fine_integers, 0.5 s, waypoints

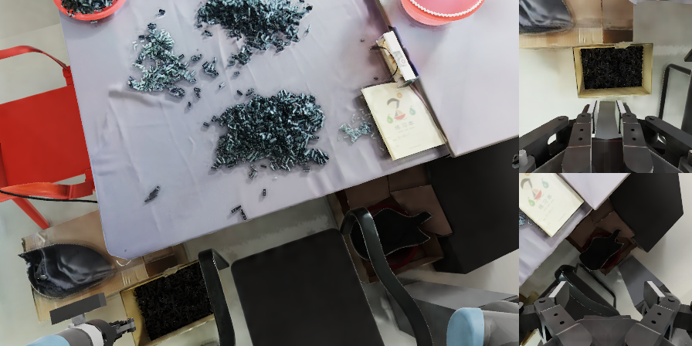R 320 -391 302, -3 -1 -100, -66 -75 2, 85. L 250 445 28, 0 1 -100, 8 -100 -1, 22. Camera 316 99 834, 23 -6 -97, -26 -96 0
32015,-39094,30152,29193,-11092,-334,8492,24969,44470,2753,-31326,-1187,37,2186

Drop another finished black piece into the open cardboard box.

32008,-39091,30140,29193,-11092,-339,8491,27852,41845,3691,-31323,-1391,17,2199
